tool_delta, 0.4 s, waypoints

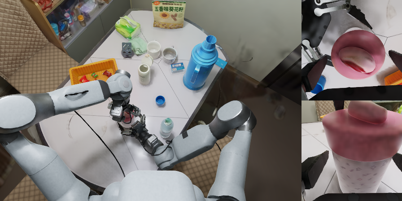R -116 1074 336, -62 29 73, 76 0 65, 100. L -111 1027 333, 0 100 0, -97 0 24, 100. Camera 1147, 1 93 37, 100 -1 0

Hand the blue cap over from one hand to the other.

R503496452504499499499 L479491471504500490499
